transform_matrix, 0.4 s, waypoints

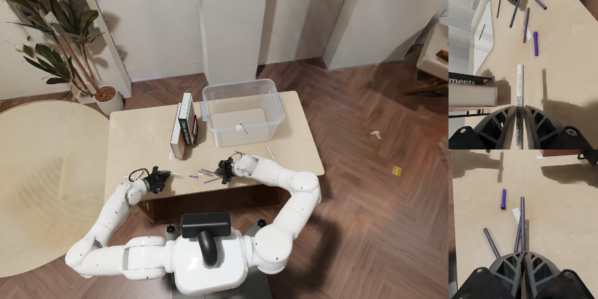R 459 -26 33, 21 66 -72, 95 -30 1, 4. L 455 224 65, 58 -57 -58, -63 15 -77, 8. Camera -114 -45 1360, 47 -2 -88, -6 -100 0
right matrix: 0.210 0.954 0.215 0.459 0.689 -0.300 0.659 -0.026 0.693 0.009 -0.721 0.033; gripper: 0.004
left matrix: -0.525 -0.626 0.577 0.455 -0.807 0.149 -0.572 0.224 0.272 -0.765 -0.583 0.065; gripper: 0.008

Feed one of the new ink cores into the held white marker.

right matrix: 0.126 0.971 0.202 0.429 0.521 -0.238 0.820 0.060 0.844 0.002 -0.536 0.033; gripper: 0.000
left matrix: -0.524 -0.626 0.577 0.456 -0.808 0.149 -0.571 0.224 0.271 -0.765 -0.584 0.065; gripper: 0.000
